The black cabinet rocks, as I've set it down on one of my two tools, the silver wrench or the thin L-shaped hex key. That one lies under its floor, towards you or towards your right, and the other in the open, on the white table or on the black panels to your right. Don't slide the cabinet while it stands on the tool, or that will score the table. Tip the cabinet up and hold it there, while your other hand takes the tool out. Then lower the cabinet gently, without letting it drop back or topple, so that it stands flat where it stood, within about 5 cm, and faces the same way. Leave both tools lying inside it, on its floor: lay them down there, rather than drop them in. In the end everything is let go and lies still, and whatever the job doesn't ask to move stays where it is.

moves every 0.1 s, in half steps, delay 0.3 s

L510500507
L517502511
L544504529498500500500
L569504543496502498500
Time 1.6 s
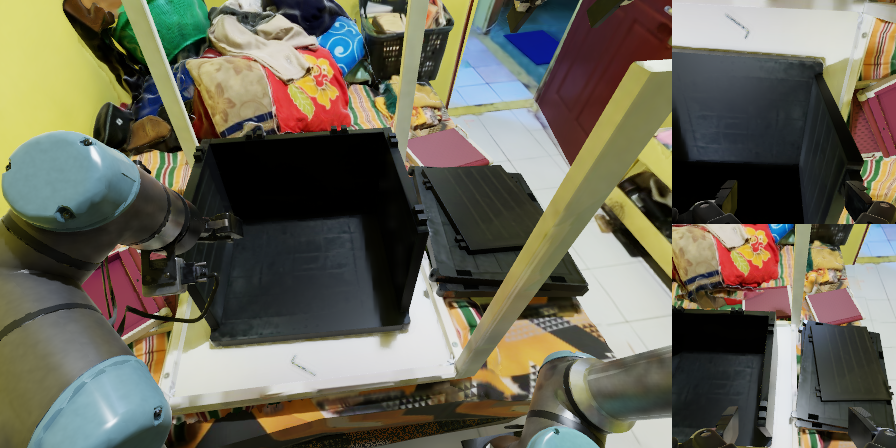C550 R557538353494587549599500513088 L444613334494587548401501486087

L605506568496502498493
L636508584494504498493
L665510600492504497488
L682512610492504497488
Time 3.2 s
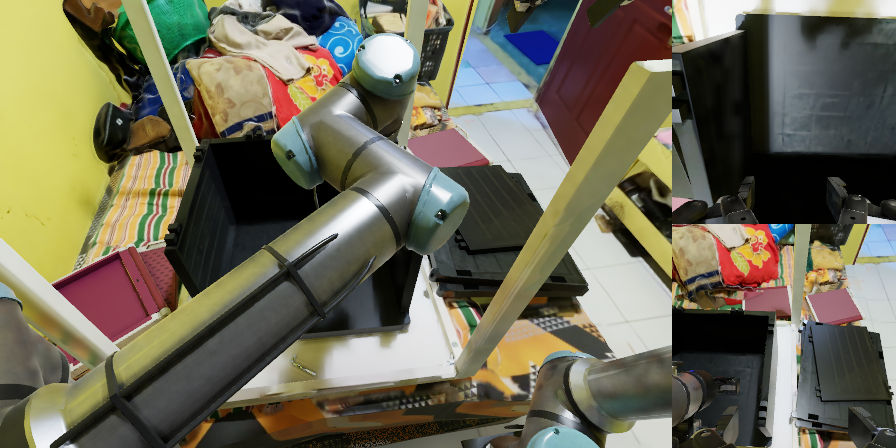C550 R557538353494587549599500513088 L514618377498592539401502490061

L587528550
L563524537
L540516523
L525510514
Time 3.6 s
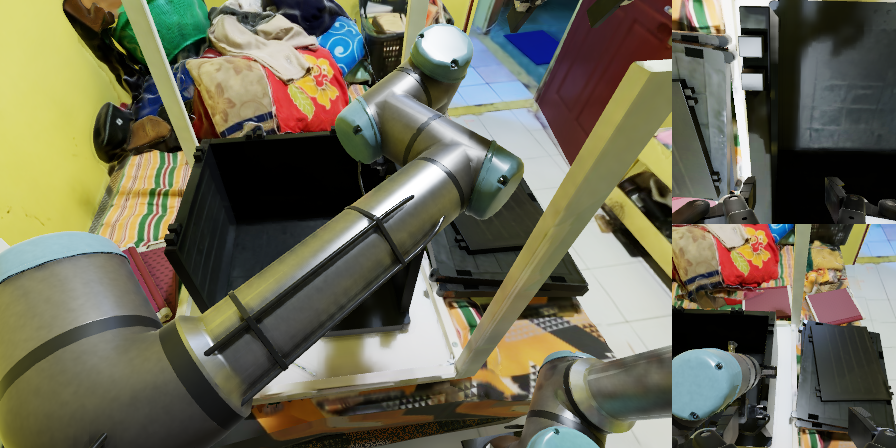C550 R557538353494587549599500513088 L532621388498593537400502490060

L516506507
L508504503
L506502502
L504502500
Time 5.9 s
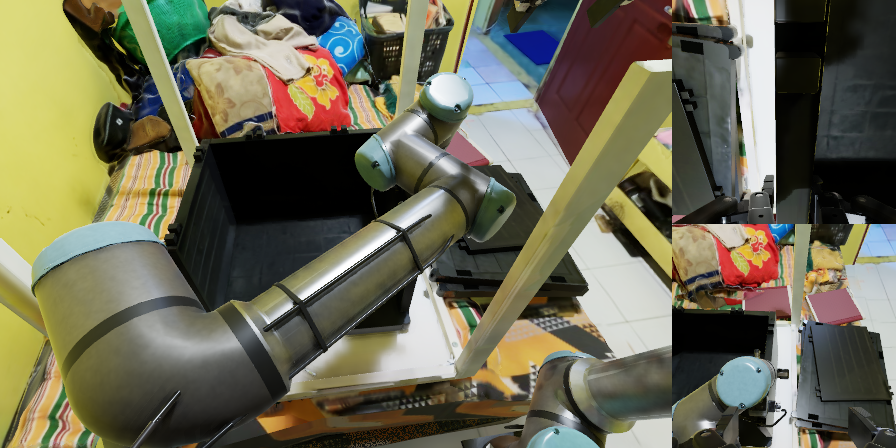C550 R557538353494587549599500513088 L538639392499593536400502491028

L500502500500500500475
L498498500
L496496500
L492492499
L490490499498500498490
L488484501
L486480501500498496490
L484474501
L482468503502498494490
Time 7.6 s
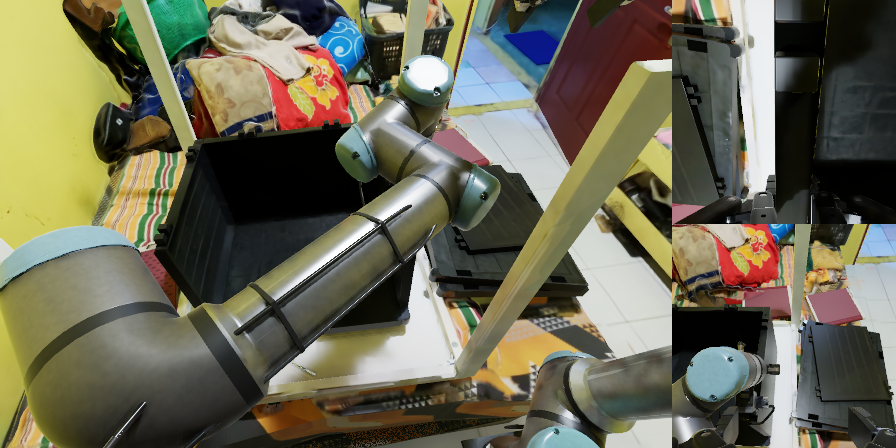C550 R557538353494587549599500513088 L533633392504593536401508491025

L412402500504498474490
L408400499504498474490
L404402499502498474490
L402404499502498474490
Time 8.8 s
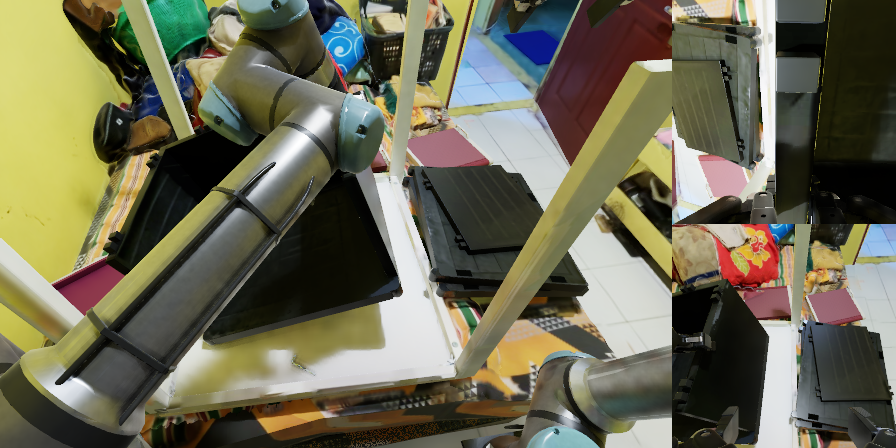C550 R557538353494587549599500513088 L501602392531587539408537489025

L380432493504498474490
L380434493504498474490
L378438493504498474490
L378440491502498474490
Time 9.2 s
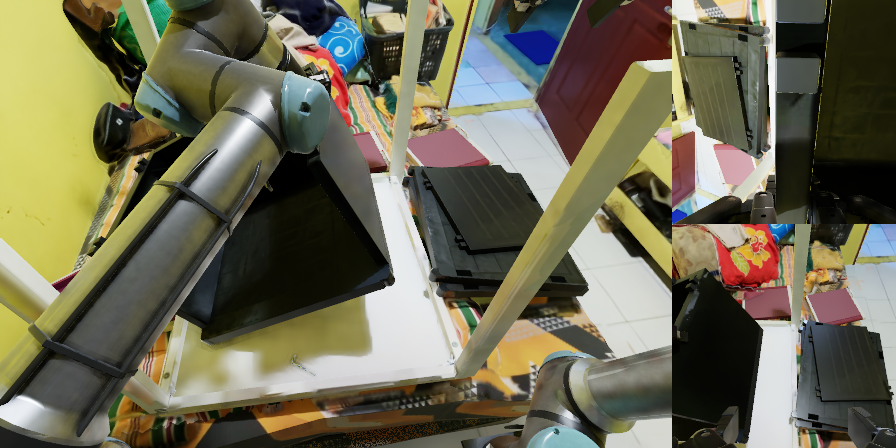C550 R557538353494587549599500513088 L488594391540583540412547489025

L376444491502498474490
L374446491502498474490
L372450491504498474490
L372454491504498474490
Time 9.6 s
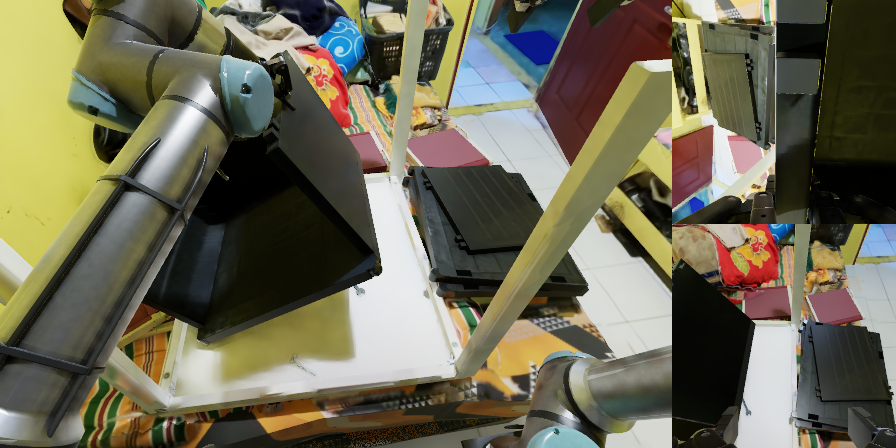C550 R557538353494587549599500513088 L474587391548578541418556489025

L370460490504498474490
L370464490502498474490
L378470491502498476490
L384476491502498478490
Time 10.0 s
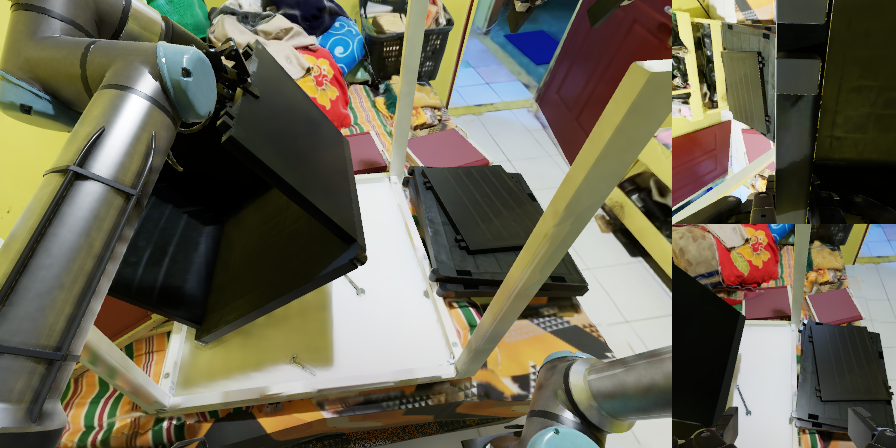C550 R557538353494587549599500513088 L459581390556571542425565489026

L408482493501498482490
L426488495501498486490
L452494496499498490490
L470498498
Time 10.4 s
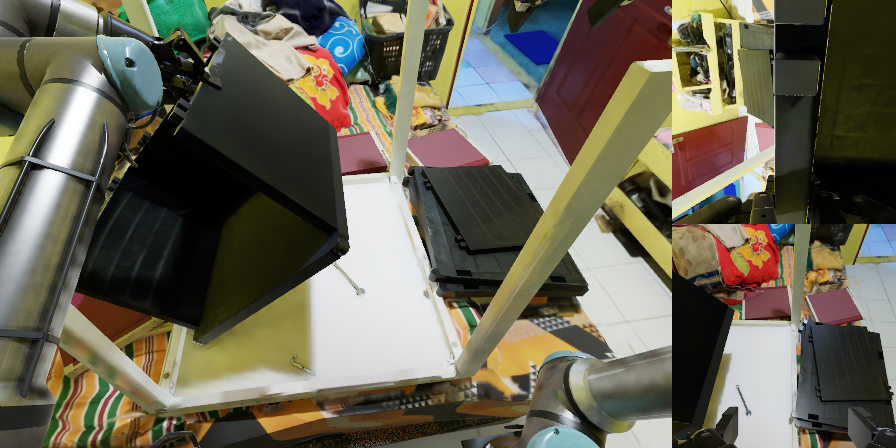C550 R557538353494587549599500513088 L444576389563565543432573490026

L484502499
L492504499
L494504500
L496504500
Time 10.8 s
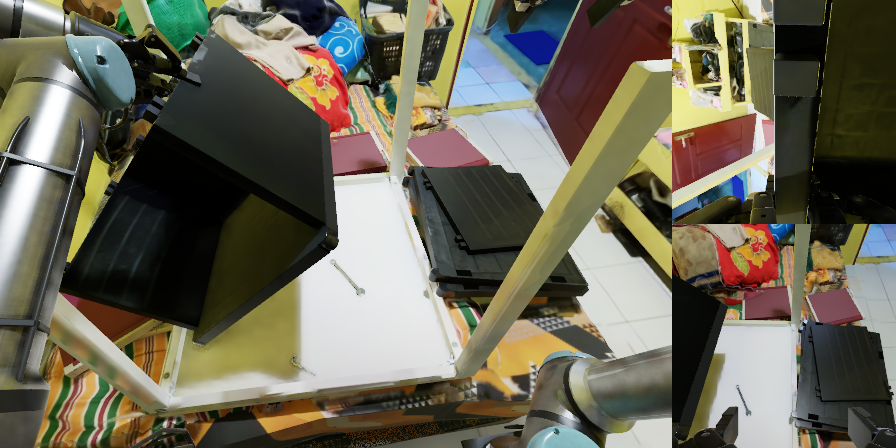C550 R557538353494587549599500513088 L437575388565561544436576490026

L496504500
L498504500
L498504500
L498504500
L498504500
L498504500
L498504500
L498504500
L508506501498500504490
L520508501
L550514504497500512490
L576518506497500516490
L602526507496500522490
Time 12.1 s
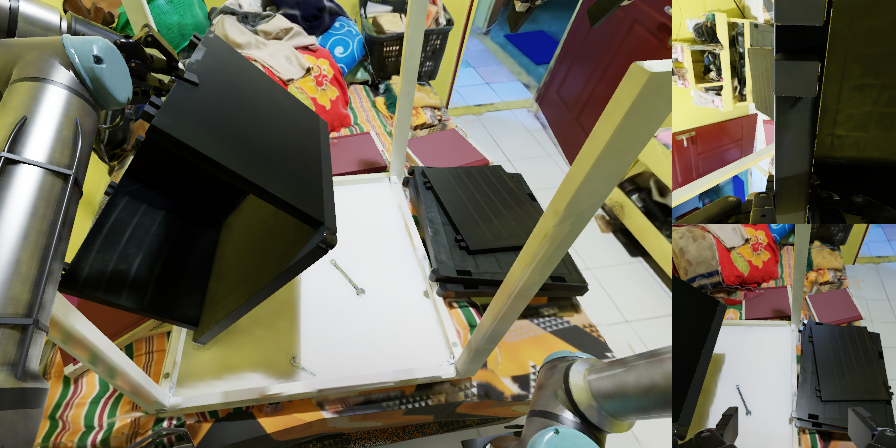C550 R557538353494587549599500513088 L437575388566561544436576490026

L618530509498500524490
L630536510498502526490
L634538510498502528490
L636542508498502528490
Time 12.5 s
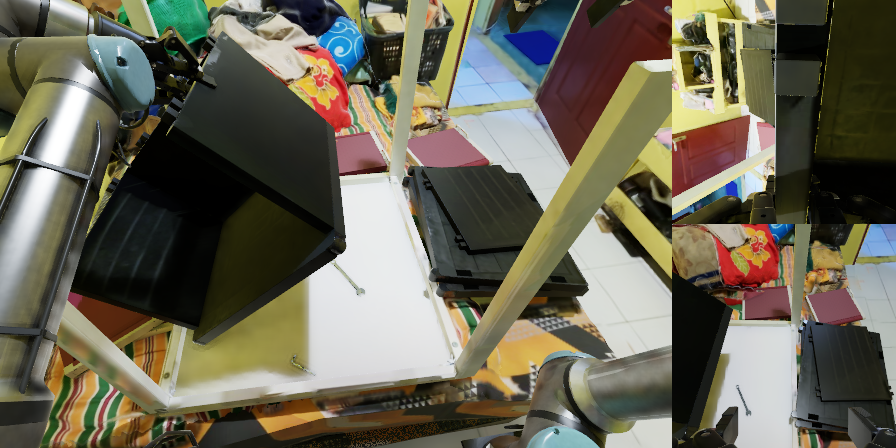C550 R557538353494587549599500513088 L445577389562565543432572489026

L636544508498502530490
L636548506498502528490
L636550506498502528490
L634554506498502528490
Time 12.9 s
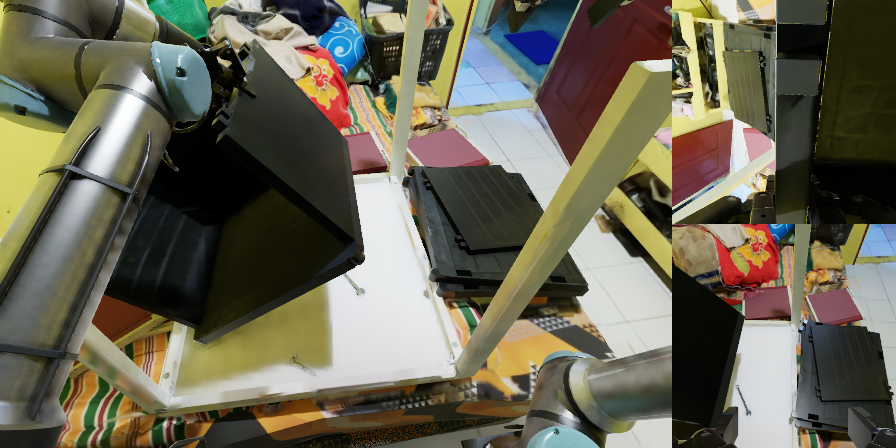C550 R557538353494587549599500513088 L461582390555572542424564489026

L634556506500502528490
L632562506500502528490
L630564506500502528490
L628568505500502528490
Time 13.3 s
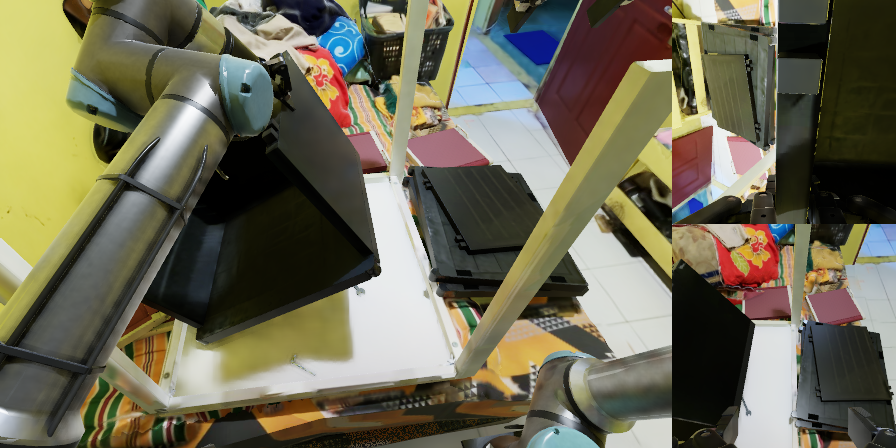C550 R557538353494587549599500513088 L477589391546579540417554489025

L626572505500502528490
L622576505498502528490
L620580505498502528490
L616584505498502528490
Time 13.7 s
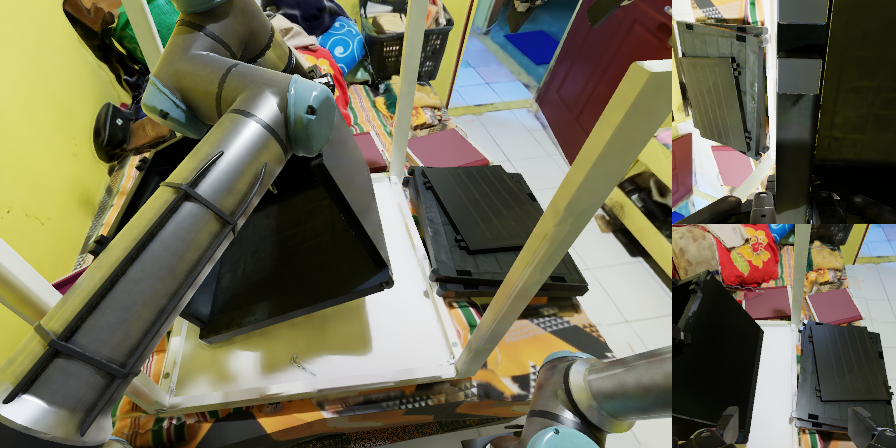C550 R557538353494587549599500513088 L493597392536584539411543489025

L614586504500502528490
L612590502500502528490
L610592502500502528490
L604592502500502528490
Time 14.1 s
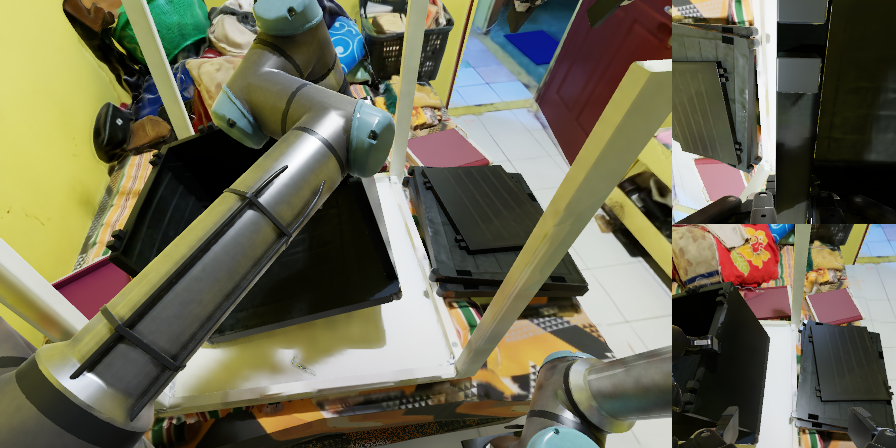C550 R557538353494587549599500513088 L507607392526589538406532489025

L600594501500502528490
L588586500498502524490
L578580502498502522490
L566568501499500518490
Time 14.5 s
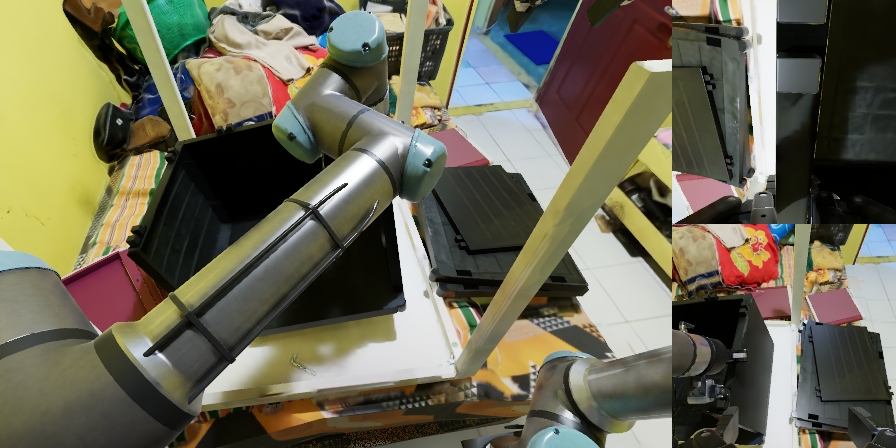C550 R557538353494587549599500513088 L520619392516592537403521490025

L556558500499500516490
L546548501501500514490
L538540501501500510490
L530532500501502508490
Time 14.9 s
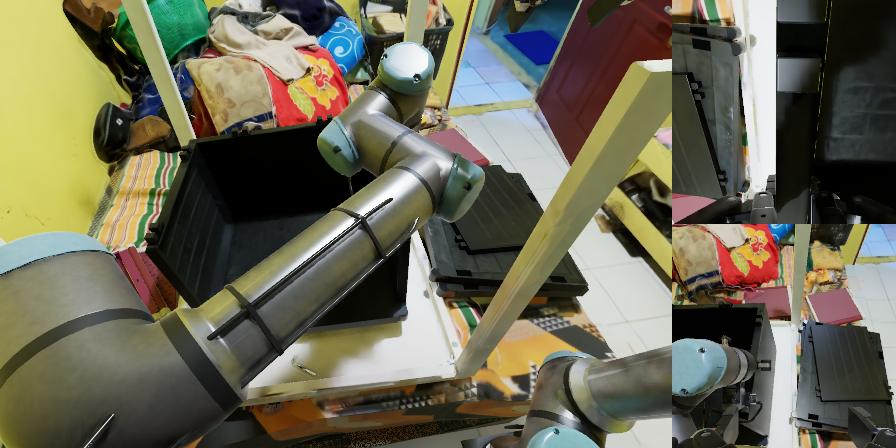C550 R557538353494587549599500513088 L530630392507593536401511491025

L524526502502502506490
L520520501500500506490
L518516501
L516512501
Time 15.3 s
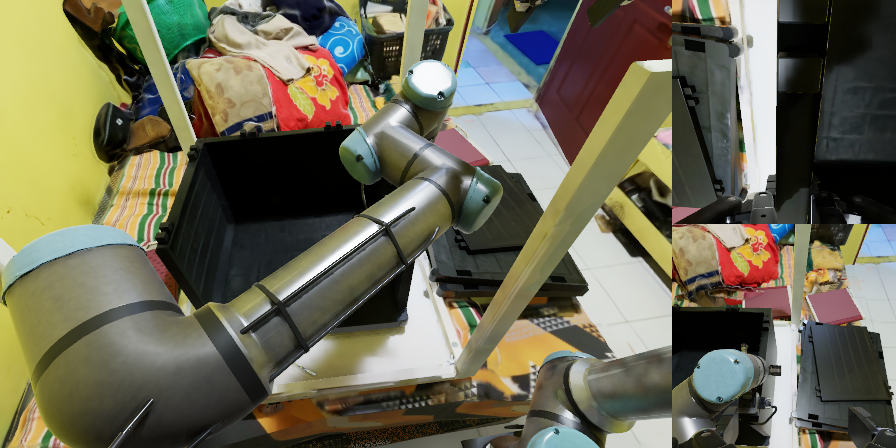C550 R557538353494587549599500513088 L534636392502593536401506491025

L514510501500500504490
L512508501
L512508501
L508504501
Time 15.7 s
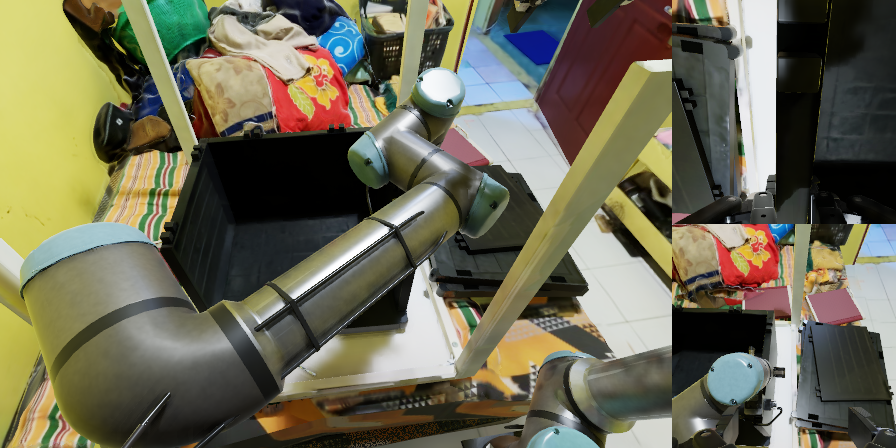C550 R557538353494587549599500513088 L536638392500593536400504491025

L506502500
L506502500
L504502500
L504500500
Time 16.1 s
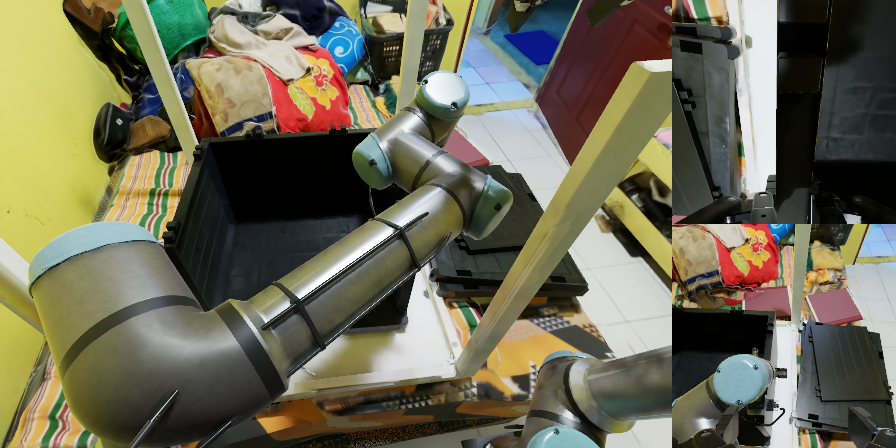C550 R557538353494587549599500513088 L537639392499593536400503491025

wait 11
L500500500500500500534
L500500500500500500534
L500500500500500500535
L500500500500500500534
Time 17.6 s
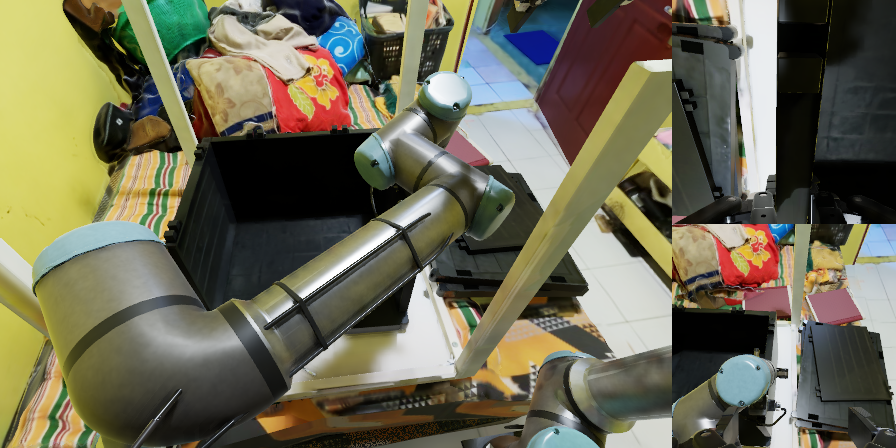C550 R557538353494587549599500513088 L538639392499593536400502491025

L498500500500500502527
L498500502500500502511
hold
hold
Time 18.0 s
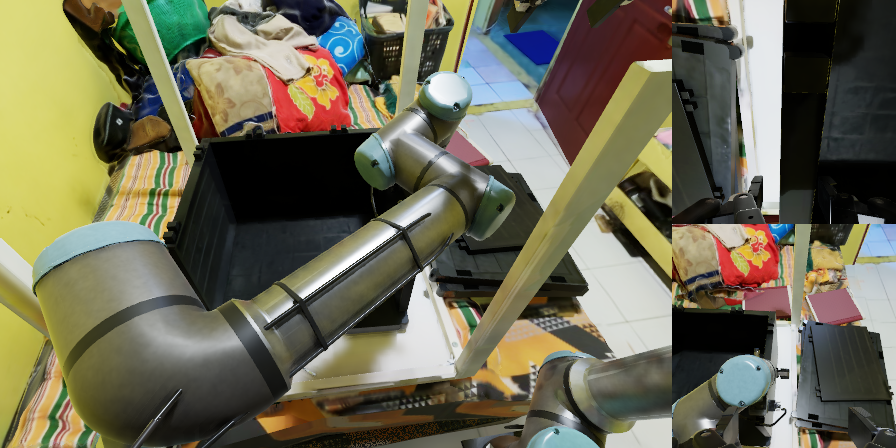C550 R557538353494587549599500513088 L538639392499593536400503491055

hold
hold
hold
hold
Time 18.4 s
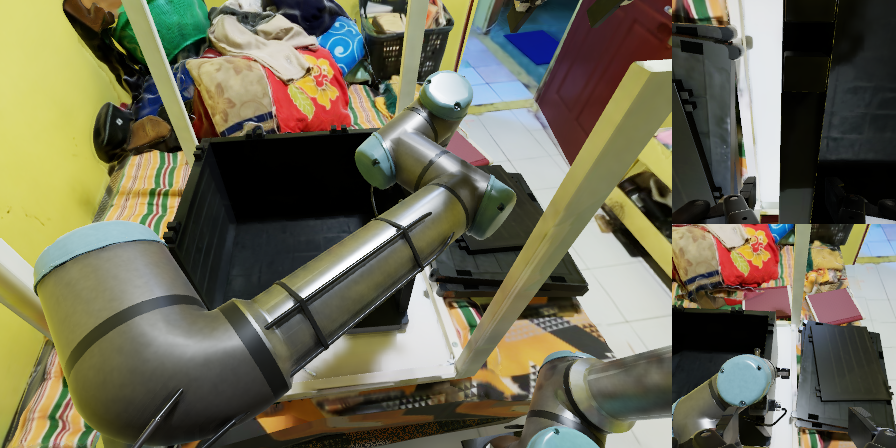C550 R557538353494587549599500513088 L538639392498593536400502491060

hold
L500488500
L500476502
L500448504
L498424506
L484412495502498498500
L469408484504496498500
L437422459510494497500
L410432437514492495500
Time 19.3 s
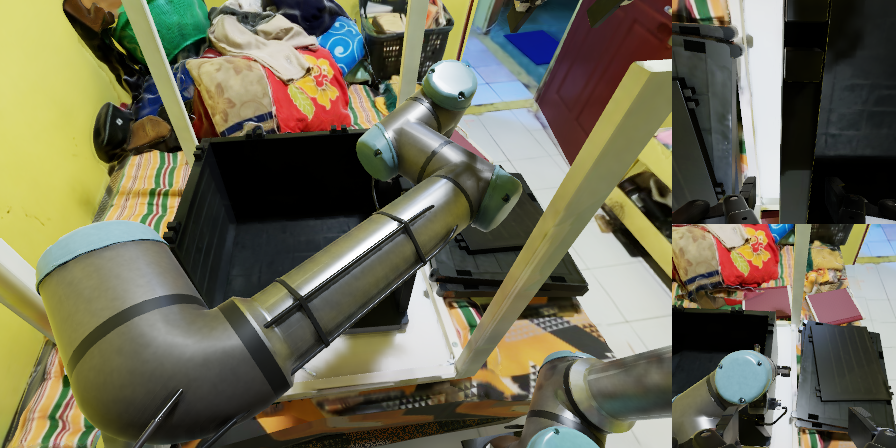C550 R557538353494587549599500513088 L538634393498593536400502491060

L390460418516490497500
L379482405518488497500
L380520393520486499500
L382552385522486500500
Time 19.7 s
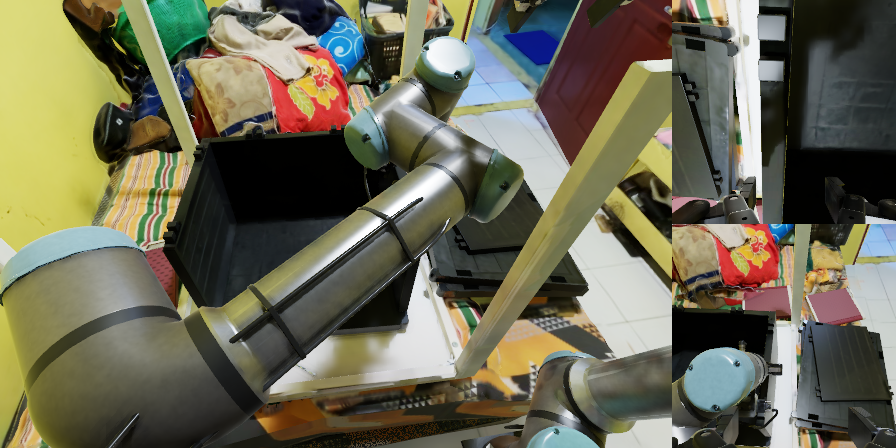C550 R557538353494587549599500513088 L532625389498592539401503489060

R496506506 L397592376522484502500
R491514513500502498500 L409624369524484504500
R476534532500504496500 L436648367524482506500
R462550549499506492500 L458666365523482508500
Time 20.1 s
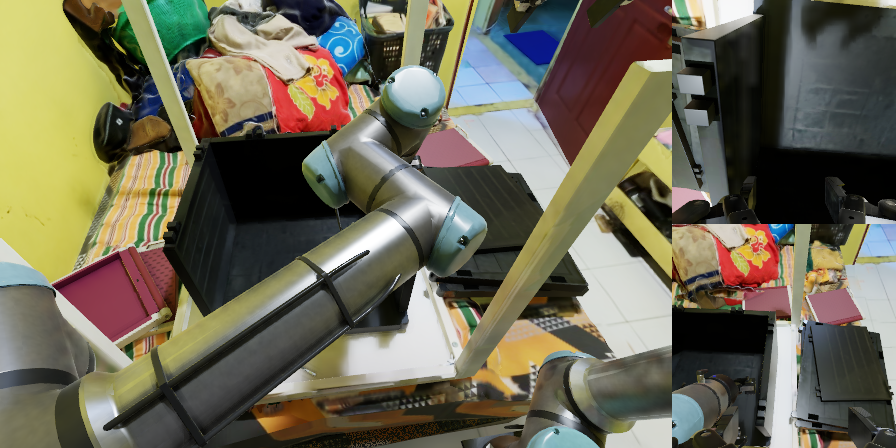C550 R557539353494587549599500513088 L517626377496589546401504484060

R442578576499510488493 L488674369523480512500
R427600597499512486493 L511680372523480512500
R413622616499514484488 L533682376523480514500
R404636629497514482488 L549682381523478516500
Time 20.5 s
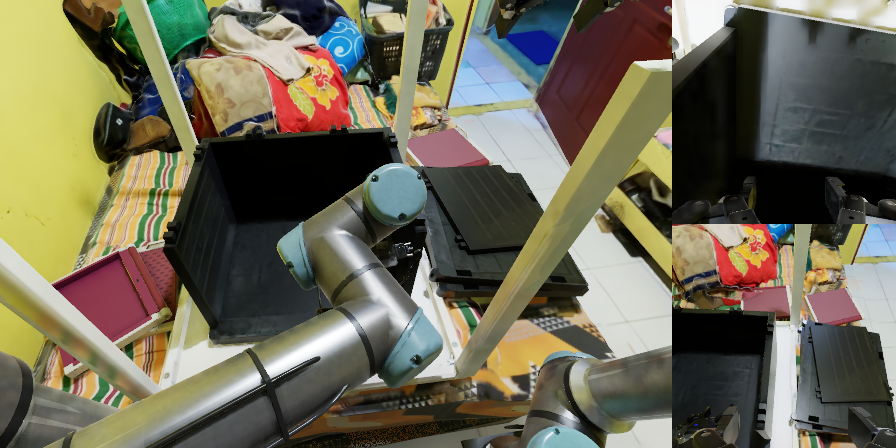C550 R555542356496587549599498512088 L509643361490584554403503477060

R400646635499514480490 L558678388523478516500
R400652639499514480491 L564676392521478516500
R412664634503512484491 L563660402519480515500
R426674629507510490491 L561646410519482513500
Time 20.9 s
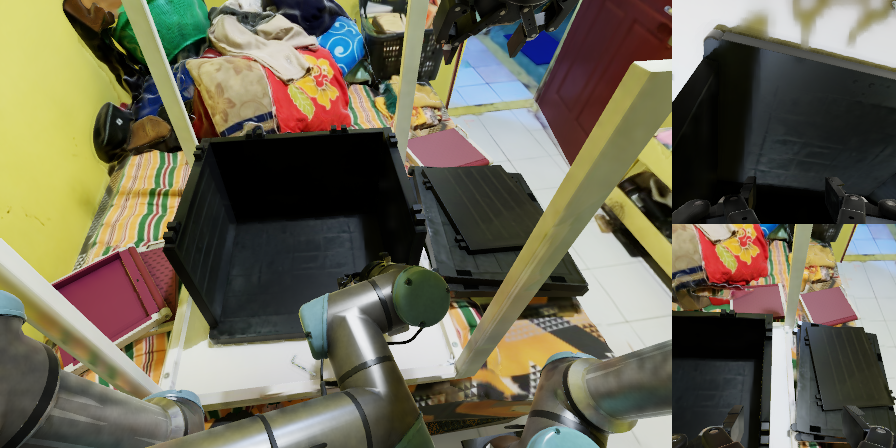C550 R545555369504587549599492506078 L513664346480578560405500469060

R451690615514504499491 L552624426515486511500
R474704602522500506491 L545604437513488509500
R498710588527494510492 L532578452510492507500
R515710573533490514493 L525558466508494505500
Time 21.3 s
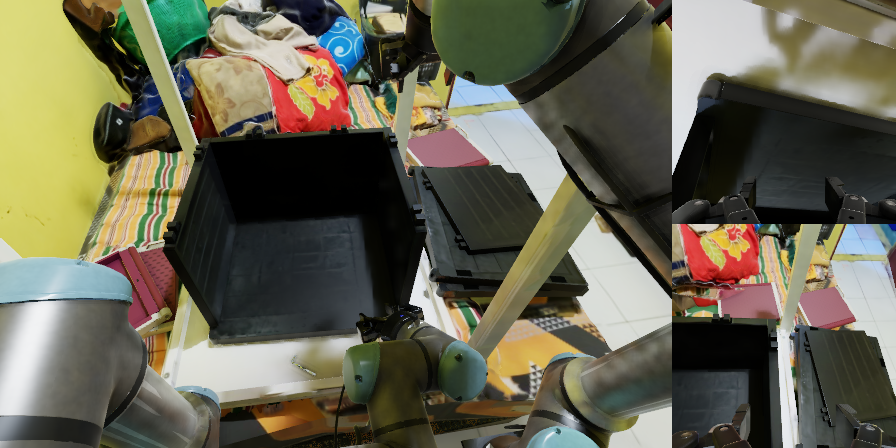C550 R533574385512586549599485501069 L521684334470571564408497460060

R526696560533490516500 L516536477506496504500
R531682548531490516500 L509522487
R531654536527490516500 L505510492
R528630526523492514500 L502504496
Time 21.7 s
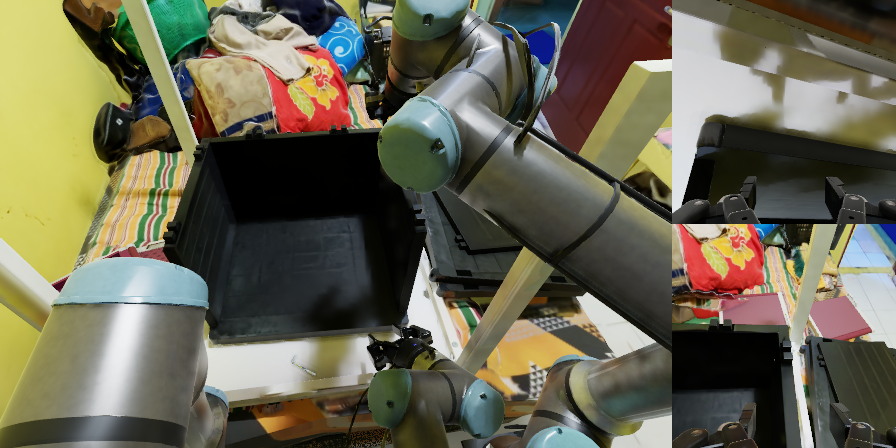C550 R531599397508581558599489502061 L525695328465567565410495457060

R523596518517492511500
R517572511514494507500
R512544507510496505500
R508526503506498502500
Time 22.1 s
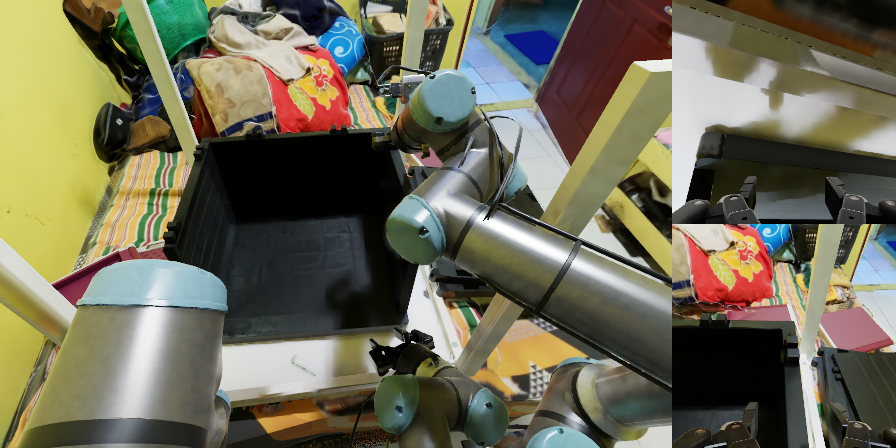C550 R534619402501574567600495505060 L526697327464566566410495456060

R506514500
R504506500
hold
hold
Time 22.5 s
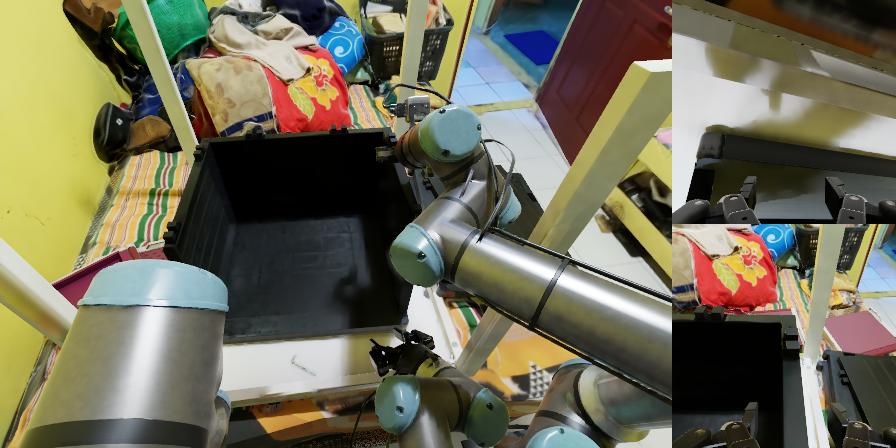C550 R536625403497571570600497507060 L526697327464566566410495456060

hold
hold
R502508498
R504516496
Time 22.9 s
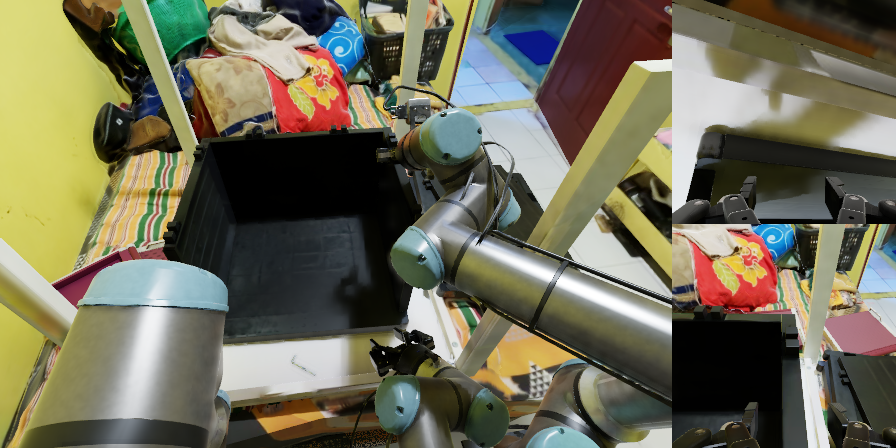C550 R536626403497571571600497507060 L526697327464566566410495456060

R504530494498498500491
R507542492498498500491
R505548492498498500487
R505554492498498500487
R502548494498498500494
R500544496498500500494
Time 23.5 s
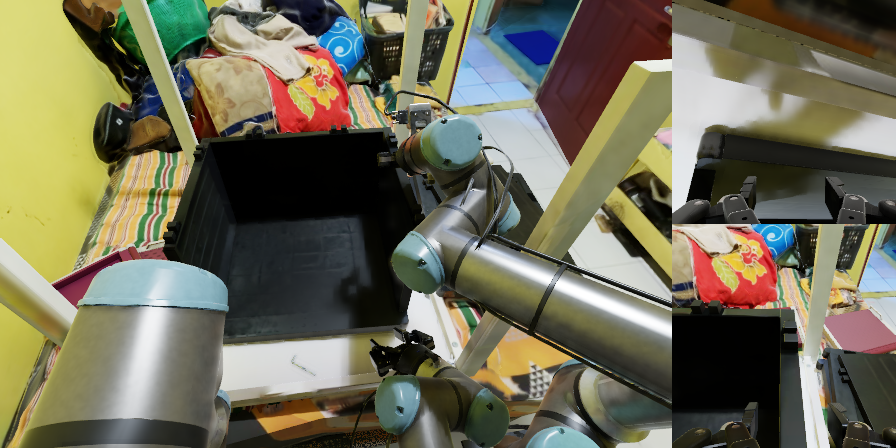C550 R537629402497571570600497507055 L526697327464566566410495456060

R500530498500500500460
R500520498500500500460
R498512500500500500460
R498508500500500500460
